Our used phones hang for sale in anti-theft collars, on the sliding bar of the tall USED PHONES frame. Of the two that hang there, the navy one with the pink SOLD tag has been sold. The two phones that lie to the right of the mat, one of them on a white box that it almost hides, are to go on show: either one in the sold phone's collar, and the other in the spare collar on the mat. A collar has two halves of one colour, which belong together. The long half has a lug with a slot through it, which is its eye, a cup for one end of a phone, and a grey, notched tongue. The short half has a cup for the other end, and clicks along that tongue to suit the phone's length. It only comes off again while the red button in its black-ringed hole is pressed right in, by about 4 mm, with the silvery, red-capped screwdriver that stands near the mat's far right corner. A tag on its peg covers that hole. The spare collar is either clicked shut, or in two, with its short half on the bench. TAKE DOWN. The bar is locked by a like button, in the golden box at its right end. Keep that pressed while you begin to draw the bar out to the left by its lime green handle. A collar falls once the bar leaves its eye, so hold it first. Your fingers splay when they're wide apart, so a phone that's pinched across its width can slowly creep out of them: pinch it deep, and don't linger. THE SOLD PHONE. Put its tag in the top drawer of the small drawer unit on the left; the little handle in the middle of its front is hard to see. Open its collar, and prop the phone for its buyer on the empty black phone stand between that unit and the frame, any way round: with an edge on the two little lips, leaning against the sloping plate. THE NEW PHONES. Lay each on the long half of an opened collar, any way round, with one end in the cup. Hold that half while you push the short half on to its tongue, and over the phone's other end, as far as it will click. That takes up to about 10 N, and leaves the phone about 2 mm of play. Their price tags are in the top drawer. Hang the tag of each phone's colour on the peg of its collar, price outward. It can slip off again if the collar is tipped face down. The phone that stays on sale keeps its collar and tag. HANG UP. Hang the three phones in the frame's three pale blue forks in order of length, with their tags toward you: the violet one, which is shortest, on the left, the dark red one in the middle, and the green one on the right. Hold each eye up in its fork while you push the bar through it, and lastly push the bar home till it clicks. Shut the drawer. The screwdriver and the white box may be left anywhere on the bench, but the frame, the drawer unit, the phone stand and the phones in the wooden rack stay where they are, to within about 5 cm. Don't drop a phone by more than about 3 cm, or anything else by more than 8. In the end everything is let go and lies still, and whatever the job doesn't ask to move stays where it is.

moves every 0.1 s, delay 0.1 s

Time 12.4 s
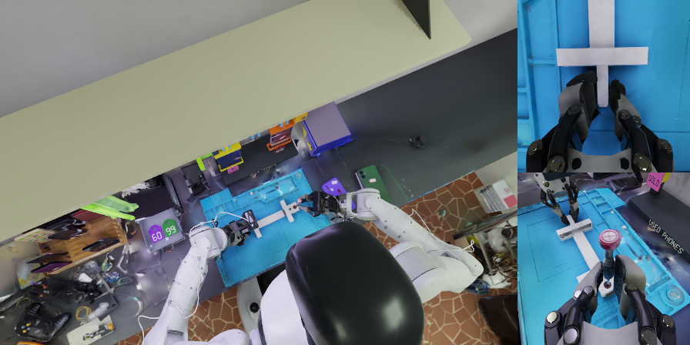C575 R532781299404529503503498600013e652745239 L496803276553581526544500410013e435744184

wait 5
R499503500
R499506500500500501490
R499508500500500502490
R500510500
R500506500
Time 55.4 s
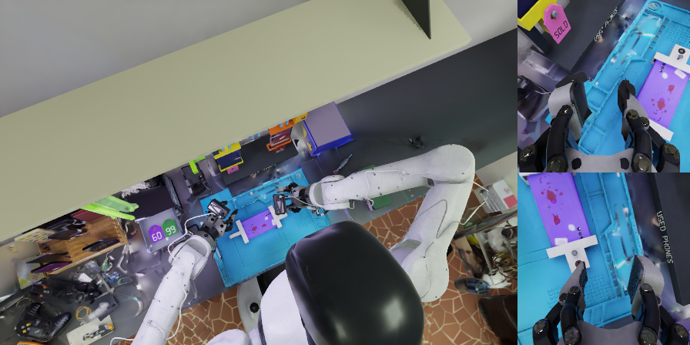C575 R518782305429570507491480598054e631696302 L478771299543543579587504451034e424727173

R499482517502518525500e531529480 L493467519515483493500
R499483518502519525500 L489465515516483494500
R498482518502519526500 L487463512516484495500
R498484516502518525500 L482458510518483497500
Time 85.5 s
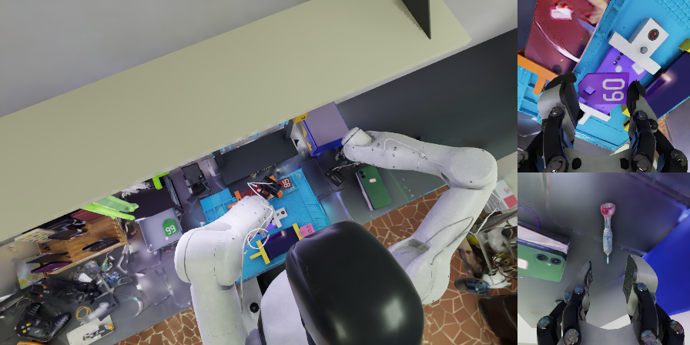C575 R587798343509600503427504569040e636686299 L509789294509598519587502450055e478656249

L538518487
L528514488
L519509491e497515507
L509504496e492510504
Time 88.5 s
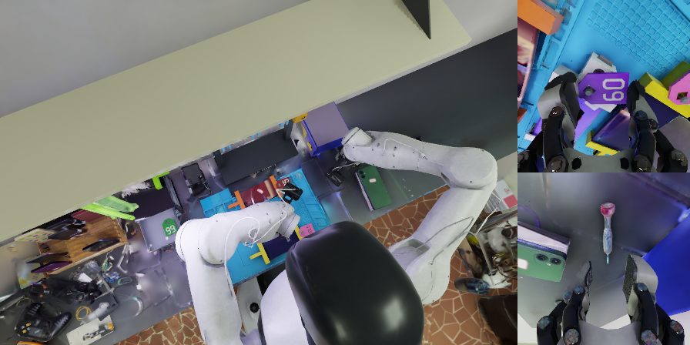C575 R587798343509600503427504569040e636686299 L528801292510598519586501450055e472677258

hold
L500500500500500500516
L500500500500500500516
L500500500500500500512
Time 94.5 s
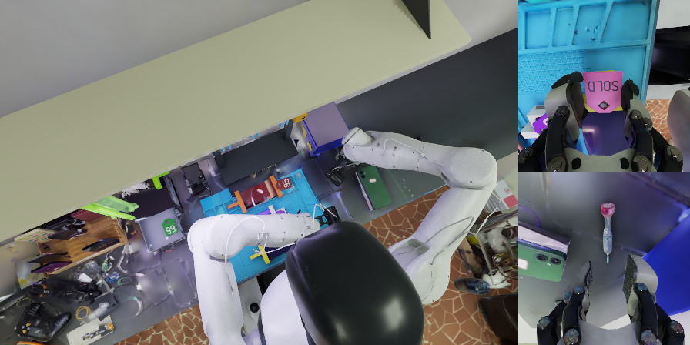C575 R587798343509600503427504569040e636686299 L555799275524597510537501407042e475687260

L500495501e491505499
L500496501e492506499
L501498499
hold
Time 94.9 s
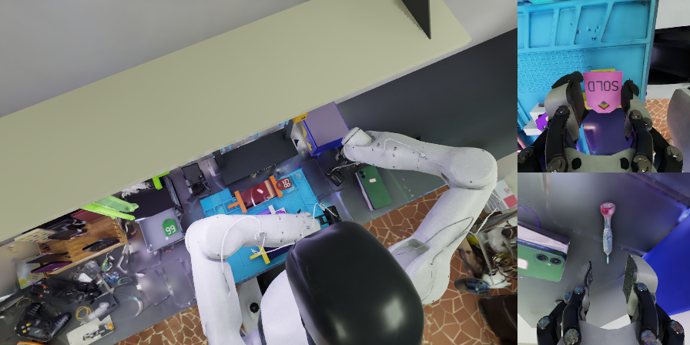C575 R587798343509600503427504569040e635686299 L555798275524597510537501407042e473688260

hold
hold
R501507500 L496494504
R501513500 L492490506
R501524498499499500500 L485484510
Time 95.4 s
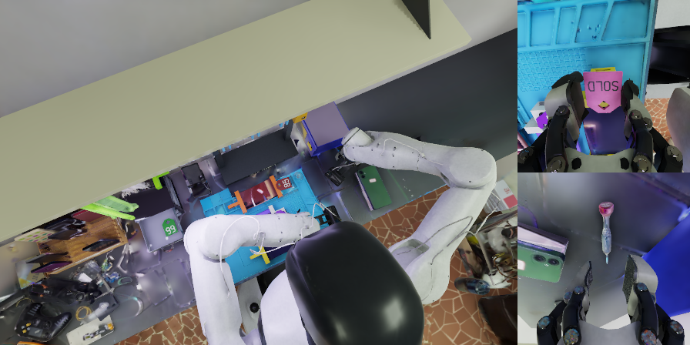C575 R587800343509599504427504569040e634686300 L554796276524597510538501407042e471687259

R501530498e483504511 L479480511
R502526498e482501510 L472482508e471489490
R504518498 L468486502e467492488
R502510499 L459488497
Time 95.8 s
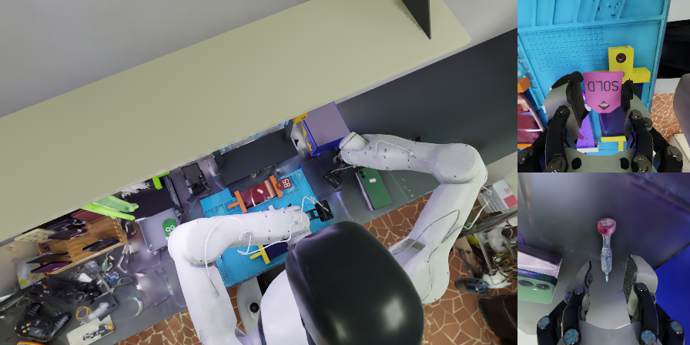C575 R587809343509600504427504568040e630688302 L545790279524597510538501407042e463682256

R501504498 L450487496
R500501499500500500460 L439486496
R500501499500500500460e491492503 L433484496e446487457
R500501499500499500474e489490503 L429483496500498500490e445492449
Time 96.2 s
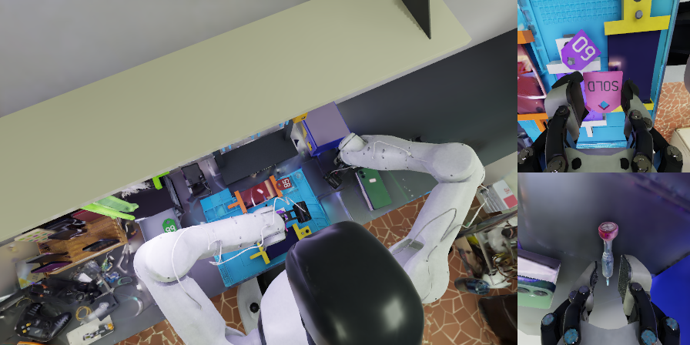C575 R588811343509600504427504568019e629688303 L524784277524597510537501407042e446676245

R501500499499499499488 L430483494
R500495500500500500488 L430483494
R499490500500500501488 L430483496501498501490
R499476500 L430482496501497501490e469506439
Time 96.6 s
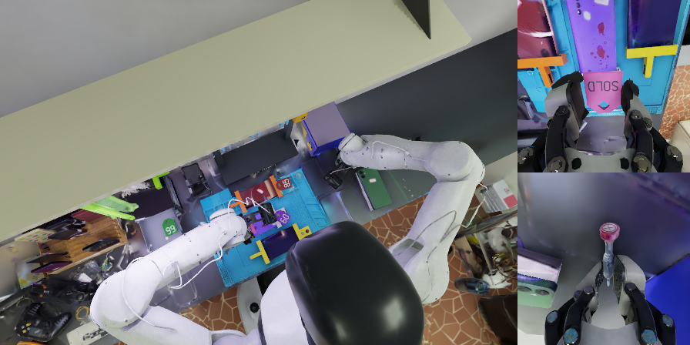C575 R588810343509599503426505567012e627685303 L495778274524597510537500407042e427673223

R500465500e504474491 L431482496e474513439
R499469502e499474493 L431483498501497499490
R500478502 L430482498
R501490501 L428485498
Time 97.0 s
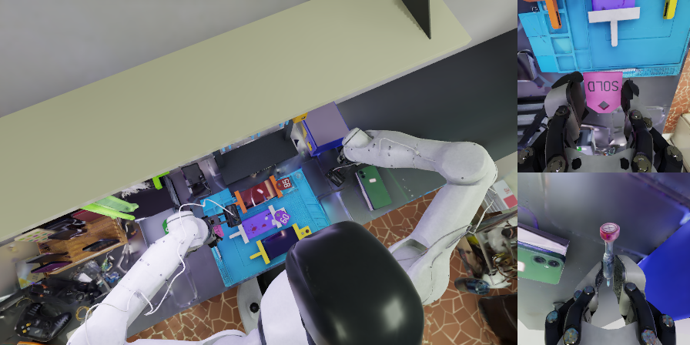C575 R587799343509600503426504567012e629679300 L467771272524597510538500408042e418676200

R501497500 L427487499
Re486486502 L428491501e496515479
Re483484502 L428494502e510467507
R503498501 L439498503
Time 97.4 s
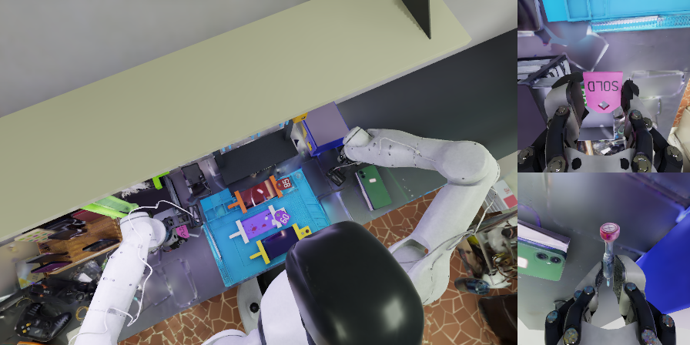C575 R587797343508600503426504567012e628676300 L440767271524596511539501408042e417678190

R502499501 L435497497498498503490e522446533
L442499496498497504490e515469525
Re486489501 L458504497499498503490
Re485488502 L481515498
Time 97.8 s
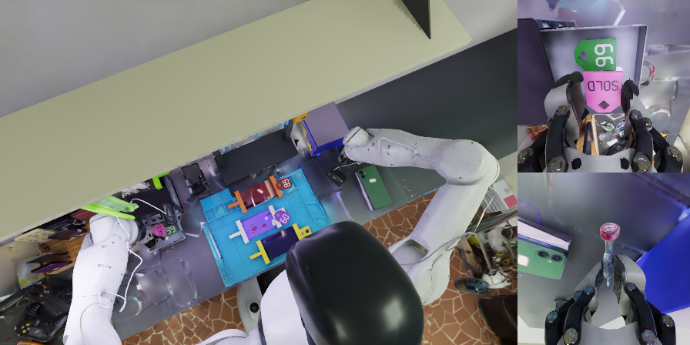C575 R587797343509600503426504567012e626674300 L421767272523597511540501408042e422665199

R502499501 L493523499e502502516
L499522500e505498519
L497518497
L498510498
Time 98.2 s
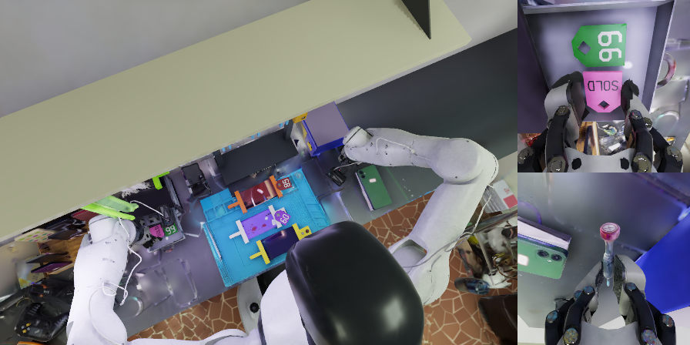C575 R588797343509600503426505567012e623672301 L418776272523597511540501408041e422666205

Re492494501 L499503499
Re493495501
L499499501
hold
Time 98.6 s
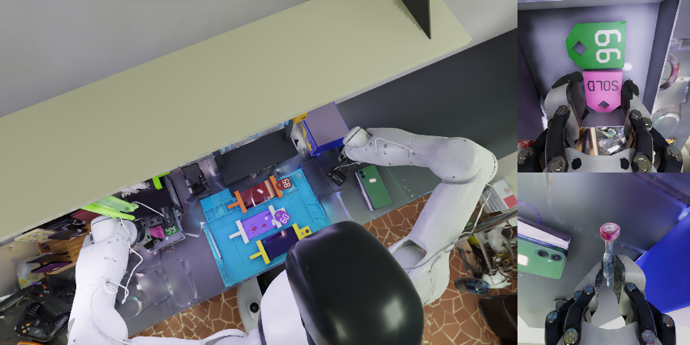C575 R588797343509600503426505567012e621671301 L418777271523597511540500408041e422666205

hold
hold
R494496497497500502490 L499499501500500501517
R489492494495500505490 L499499501500500500517
R478482491490499509490 L500500500500500500512
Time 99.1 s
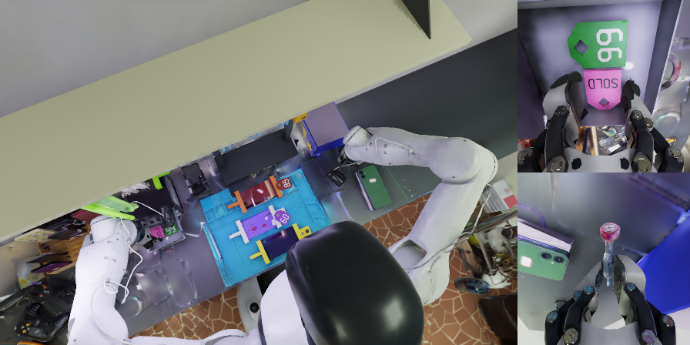C575 R586796341507600500426505567012e621670301 L417776272523597511540501408050e422666206

R469476486485498513490e499492496 Le508489512
R458468484482498518490e497494498 L500495499e511484513
R455463480479497519490 L498489497
R452461479477497521490 L501480500
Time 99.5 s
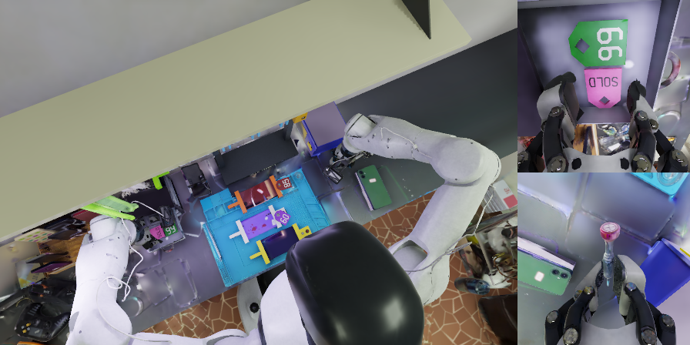C575 R571785332486596474423506563012e621668300 L417775272522597511540501408056e425663208

R450463478477498521490 L503473501
R455467479478498520490e484509510 L510476502e516476503
R458469479479498519490e479508511 L516484501e519474508
R467477479482500515490 L524492497
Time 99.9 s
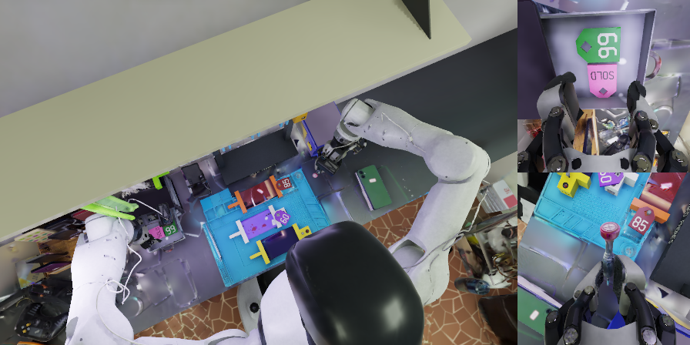C575 R550768321461573444419502559012e619672302 L420767272523597511540501408056e428656207

R473484477485502513490 L531497497
R480491473487505514490 L545500496
R485496468488509514490e513504498 L554502495e521478507
R494505464490512512490e522503493 L556508490501500497500e516484505
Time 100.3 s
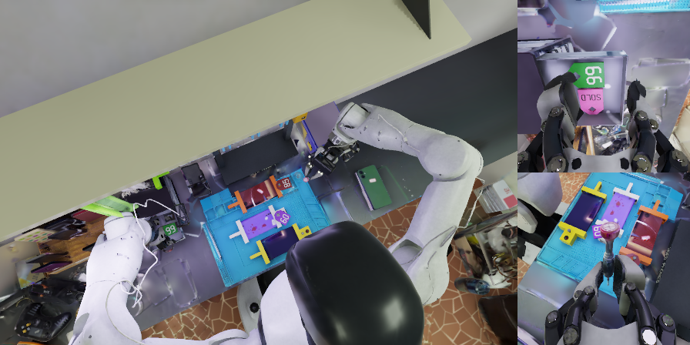C575 R538760310441546434424496565012e621676303 L438766271523597511541501409056e434649208

R501510462492514509490 L553514486502500495500
R505514458492518509490 L553521481502499492500
R508517454492521510490 L554526478503499491500
R511521447492524511490 L556531475504499489491
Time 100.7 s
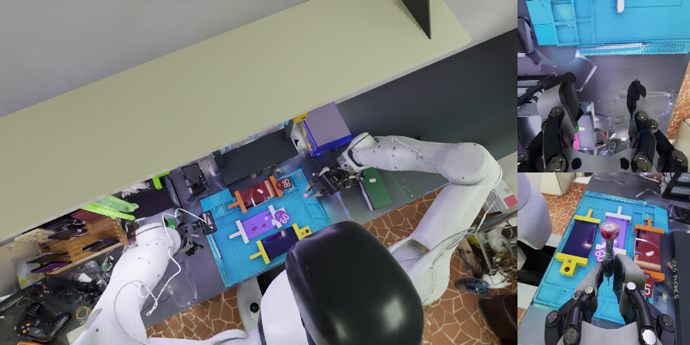C575 R539765295420531449444493583012e636682296 L459773265531594516541502409056e434649209

R511523443491527512490 L559533473504499488491e478528501
R509519450491522510490e550547456 L559534472503499488488e477535505
R508515460492517507490e537541460 L560534472503499488493
R504514478496512505490 L552529475502499489492
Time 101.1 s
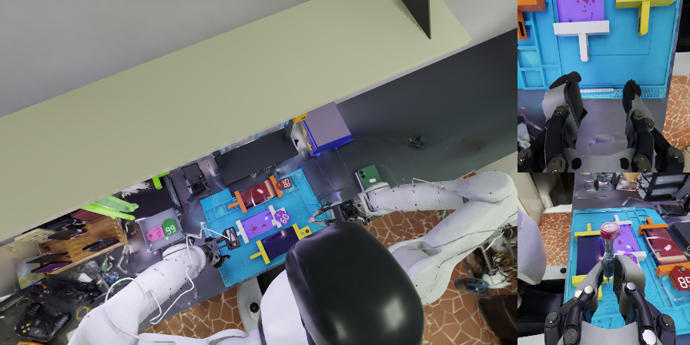C575 R543772279406517472471495595012e653695284 L479784257543588522542503409045e428659210

R503516484497507503490 L544524477501499490495
R502517494498504501490 L530517485501499493500
R502519494 L521512488501499495500
R501512496 L510506494
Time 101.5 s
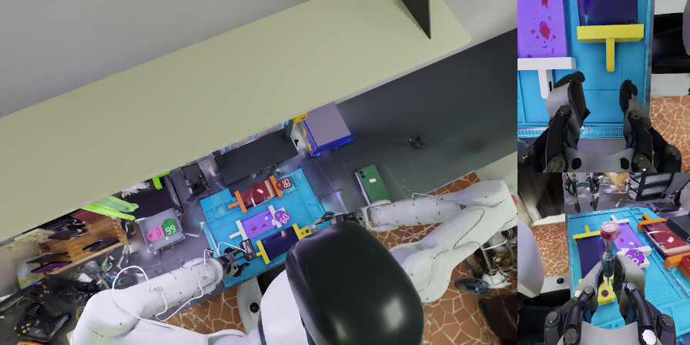C575 R544778275402512481481497598012e655703281 L494792250552582525543501410038e424671215

R501505497 L504502496
hold
hold
hold
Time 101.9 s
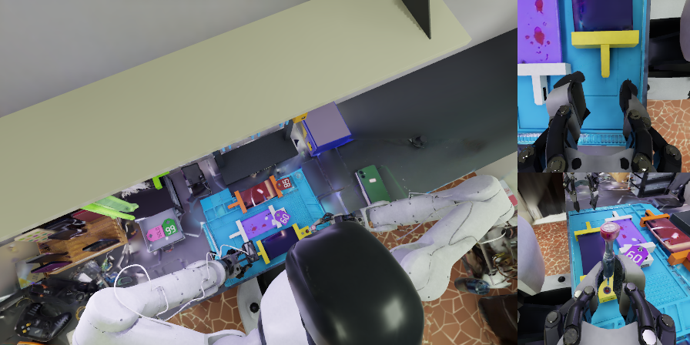C575 R544780274403513481480498598012e653703285 L496793250553581526543501410038e423673216

hold
hold
hold
L504504501
L507508502
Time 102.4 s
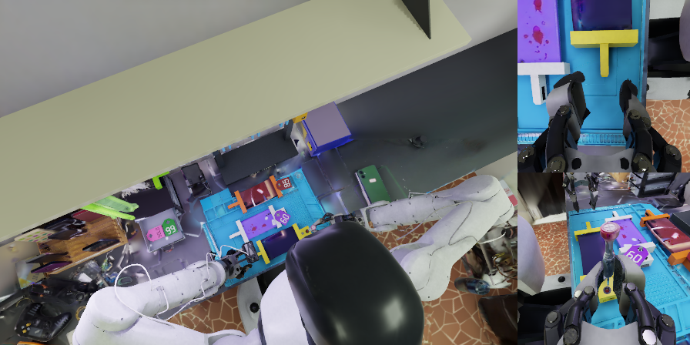C575 R544780274403512481480498598012e653703285 L497793249553581526543500410038e423674217

L511515504
L514521506
L514520505
L511517504
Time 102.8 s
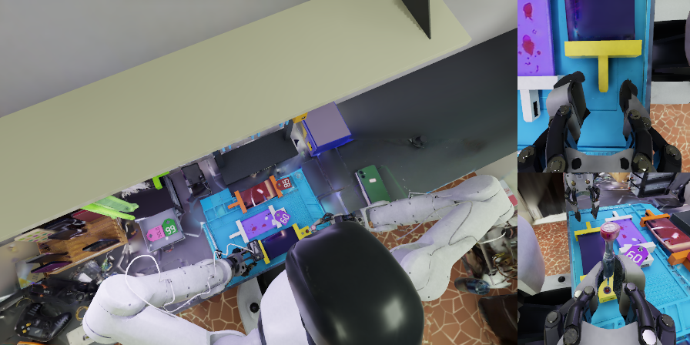C575 R544780274403512481480498598012e653703285 L501799251553581526543500410038e424680223

L506511503
L503507502
L500503502499500501462
L499501501500500501462
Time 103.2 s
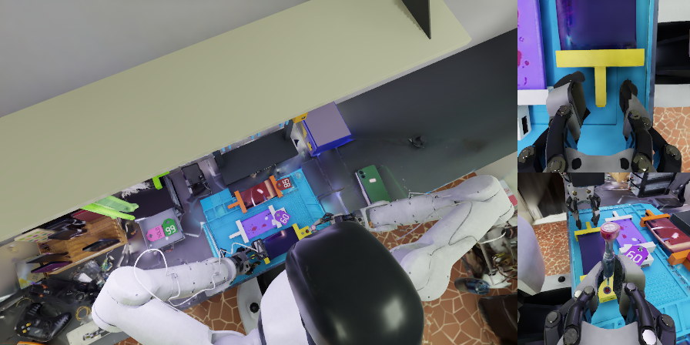C575 R544780274403512481480498598012e653703285 L504803252553581525543500410032e426684226

L499500502500500500476e498502497
L499500501500500500488
L500500502501500500488
L500500501500500500488
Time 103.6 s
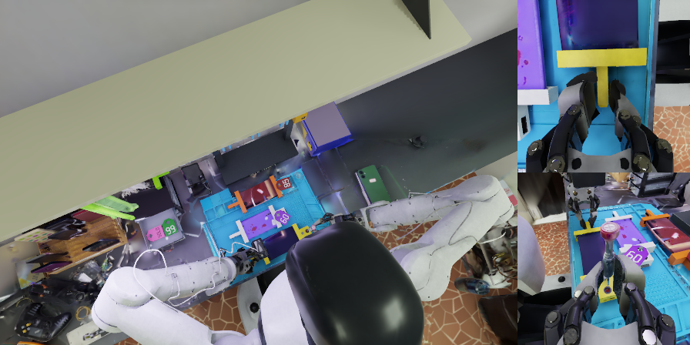C575 R544780274403512481480498598012e653703285 L504803252553581525543500410013e425685226

hold
hold
hold
hold
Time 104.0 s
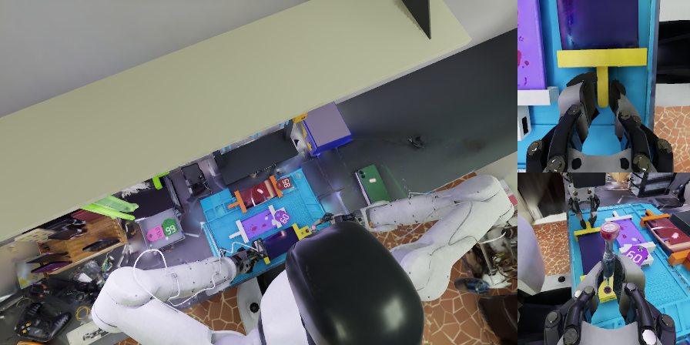C575 R544780274403512481480498598012e652703285 L504803252553581525543500410013e425685226

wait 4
R500504500
R499507500500499501490
R499509499
R500511498
R500511499500500501490
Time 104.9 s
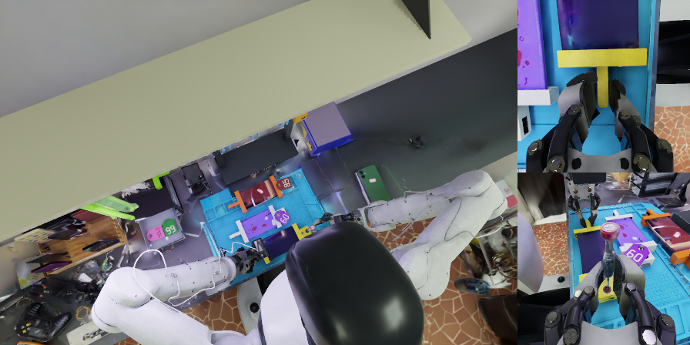C575 R544782274403511480479497598012e649705289 L504803252553581525543500410013e425685226

R500511499
R501507498
R501507499
R500508500
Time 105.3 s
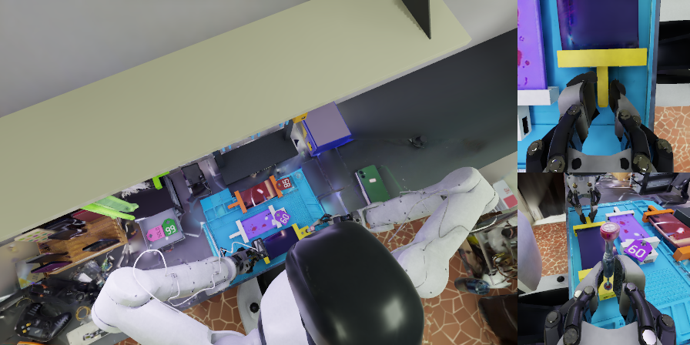C575 R544786274403510480479497598012e646707292 L504803252553581525543500410013e425685226

R500510500
R500509499
R500506499
R501503500e503502497
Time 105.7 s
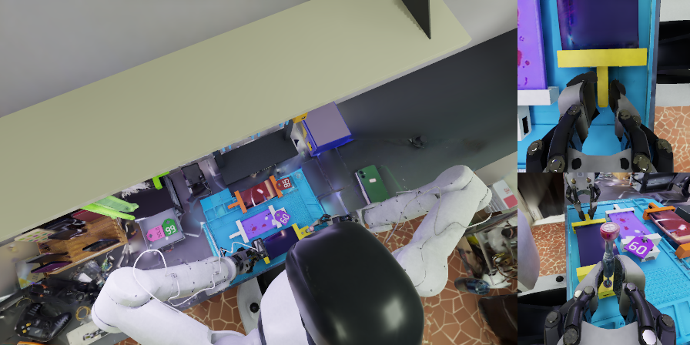C575 R543788274403510480479497598012e644709293 L504803252553581525543500410013e425685226

R501503500e504501497
R502503500
R502503500
R502503500
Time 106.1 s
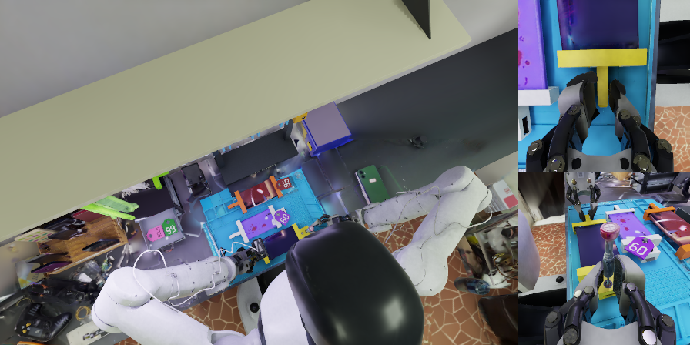C575 R543788274403509480479497598012e644710293 L504803252553581525543500410013e425685226

R502503500
R501503500
R501503500
R501504500
R501504500
R502504500
R502504500
R502504500
R502504500
R502504500
R502504500
R502504500
R502504500 L498500499
R502504500 L496500499
R502504500 L495500498
